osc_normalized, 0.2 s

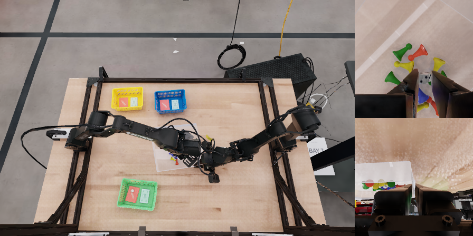R -96 -73 32, -12 77 -63, -99 -13 2, 2. L -26 -6 44, 19 -19 -96, -70 -71 0, 9. Camera -315 5 1036, 41 1 -91, 1 -100 -1

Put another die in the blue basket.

[0.000, 0.000, 0.000, 0.000, 0.000, 0.000, 1.00, -0.013, 0.007, 0.047, 0.000, 0.000, 0.000, 1.00]
